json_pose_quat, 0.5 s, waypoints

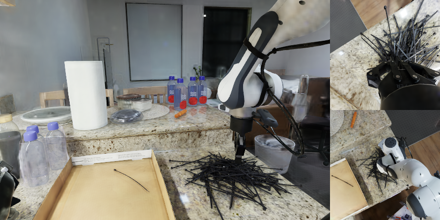R 473 -116 43, 0 0 -100, -75 67 0, 13. Camera 1 412 399, 87 -42 -25, -44 -90 -1
{"arm": {"position": [0.473, -0.116, 0.043], "rotation": [0.001, 0.408, -0.913, 0.002], "gripper": 0.013}}

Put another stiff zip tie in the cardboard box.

{"arm": {"position": [0.467, -0.120, 0.040], "rotation": [0.001, 0.408, -0.913, 0.001]}}
